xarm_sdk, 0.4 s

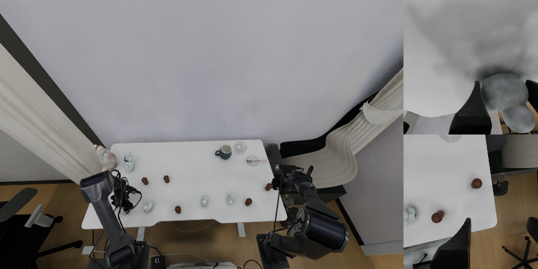R 250 -430 232, 24 -14 -96, -17 -98 10, 80. L 231 459 22, -31 15 -94, -44 -90 0, 62. Camera -54 11 1057, 63 -3 -78, -5 -100 1
right.set_servo_cartesian([249.7, -430.2, 232.3, 173.9, -15.1, -8.3])
right.set_gripper_position(680)
left.set_servo_cartesian([231.2, 458.7, 22.0, 179.8, 20.1, -26.1])
left.set_gripper_position(532)

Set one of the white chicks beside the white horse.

right.set_servo_cartesian([249.5, -430.4, 232.3, 173.9, -15.0, -8.3])
left.set_servo_cartesian([228.8, 460.3, 22.6, 179.8, 20.2, -25.2])
left.set_gripper_position(182)
